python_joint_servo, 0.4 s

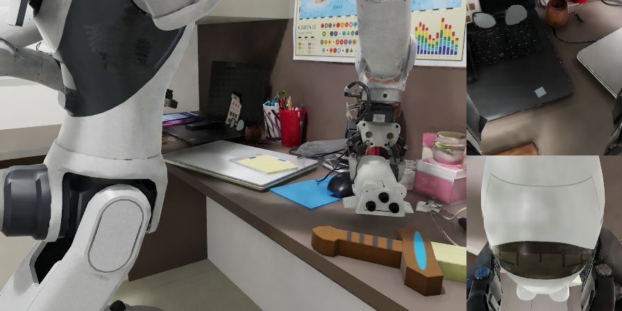R joints 37 -37 -58 -100 4 -14 66, 353 -369 72, -14 -12 -98, 78 -63 -3, 74. L joints 147 -81 -124 -130 65 -35 4, 249 349 142, 92 -27 -28, -28 -96 -1, 120. Camera -280 -885 337, 50 82 -27, 86 -52 0
right.servo_j([0.653, -0.638, -1.009, -1.742, 0.068, -0.238, 1.148])
right.gripper.move(0.074)
left.servo_j([2.565, -1.414, -2.158, -2.268, 1.139, -0.602, 0.067])
left.gripper.move(0.120)

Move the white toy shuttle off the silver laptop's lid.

right.servo_j([0.600, -0.639, -1.022, -1.691, 0.028, -0.271, 1.097])
right.gripper.move(0.033)
